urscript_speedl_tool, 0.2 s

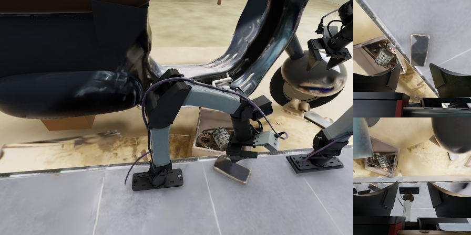R 609 355 676, -5 89 45, 99 0 11, 87. L 242 569 390, 35 92 -17, -46 1 -89, 86. Camera 593, 0 70 72, 100 0 0

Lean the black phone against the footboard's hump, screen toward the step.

speedl(in_tool([0.000, 0.000, 0.000, 0.00, 0.00, 0.00]), a=5) # right
rq_move(0) # right
speedl(in_tool([-0.038, 0.004, 0.110, 0.02, 0.00, 0.01]), a=5) # left
rq_move(1) # left
